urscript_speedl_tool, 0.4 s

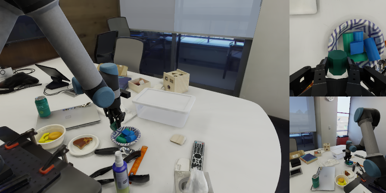R -158 548 772, 0 100 0, 79 0 -61, 35. Camera 641, -1 46 89, 100 2 0

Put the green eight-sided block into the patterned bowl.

speedl(in_tool([0.020, 0.008, 0.006, 0.01, -0.01, -0.22]), a=5)
rq_move(255)
